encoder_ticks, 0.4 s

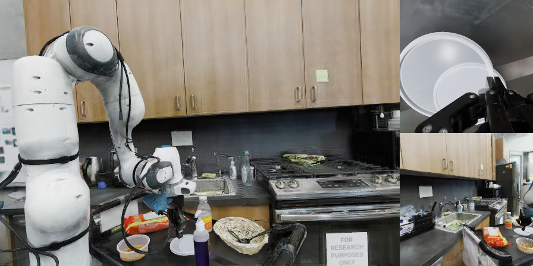R joints -16 -3 17 -163 0 167 22, 383 3 53, 8 0 -100, 36 93 3, 5. Camera -174 -537 459, 81 59 -3, 59 -81 -7
1868,2009,2237,188,2047,3949,2294,5

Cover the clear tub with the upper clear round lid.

2044,1826,2343,137,2199,3786,2412,0
